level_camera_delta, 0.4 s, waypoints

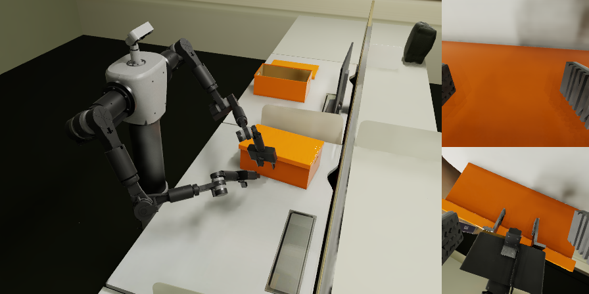R 151 1226 1529, 60 51 61, -80 43 43, 80. L 245 1270 1684, 28 93 24, -87 14 47, 80. Camera 1380, 0 56 83, 100 0 0

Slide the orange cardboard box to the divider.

R500500500500500500499 L502501506499500500499
